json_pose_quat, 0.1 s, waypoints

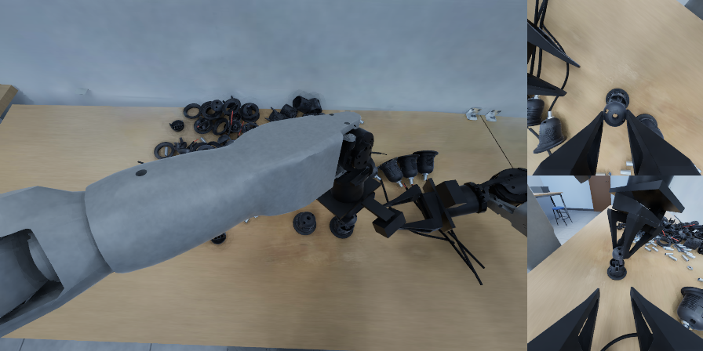R 405 -140 67, -21 90 -37, 97 23 0, 46. L 398 -43 75, -24 -30 -92, -67 74 -7, 35. Base. Head 0 62. Camera 247 121 573, 42 4 -91, 8 -100 -1
{"right": {"position": [0.405, -0.140, 0.067], "rotation": [0.439, -0.515, -0.649, -0.347], "gripper": 0.046}, "left": {"position": [0.398, -0.043, 0.075], "rotation": [0.168, 0.344, -0.918, 0.099], "gripper": 0.035}, "base": [0.000, 0.000, 0.000], "head": [0.000, 1.089]}

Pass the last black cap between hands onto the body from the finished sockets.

{"right": {"rotation": [0.439, -0.515, -0.649, -0.348], "gripper": 0.045}, "left": {"position": [0.395, -0.044, 0.070], "rotation": [0.169, 0.345, -0.917, 0.104], "gripper": 0.022}, "base": [0.000, 0.000, -0.001], "head": [0.000, 1.090]}
